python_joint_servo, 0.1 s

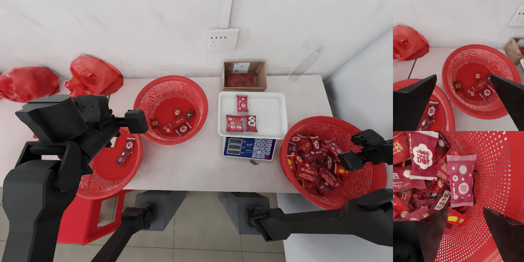R joints -56 124 108 -67 2 -74, 246 -606 91, 3 -12 -99, 30 -94 13, 55. L joints 0 69 75 -45 -1 -1, 350 232 297, 77 1 -64, 2 -100 1, 86. Camera 183 -12 660, 28 5 -96, 2 -100 -5
right.servo_j([-0.976, 2.172, 1.887, -1.169, 0.043, -1.286])
right.gripper.move(0.055)
left.servo_j([-0.006, 1.209, 1.303, -0.785, -0.012, -0.026])
left.gripper.move(0.086)

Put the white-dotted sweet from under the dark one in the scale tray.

right.servo_j([-0.974, 2.175, 1.871, -1.154, 0.048, -1.292])
right.gripper.move(0.056)
